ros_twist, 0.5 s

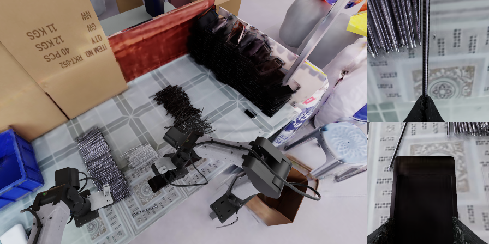R 223 -79 73, -2 65 -76, 100 -4 -6, 51. L 270 206 80, -1 1 -100, -99 11 1, 3. Camera 9 -16 861, 42 -30 -86, -57 -82 0

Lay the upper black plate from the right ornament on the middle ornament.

right_twist: {linear: {x: -0.003, y: 0.072, z: -0.027}, angular: {x: -0.01, y: -0.01, z: 0.00}}
right_gripper: {position: 0.041}
left_twist: {linear: {x: 0.000, y: 0.000, z: 0.000}, angular: {x: 0.00, y: 0.00, z: 0.00}}
left_gripper: {position: 0.000}
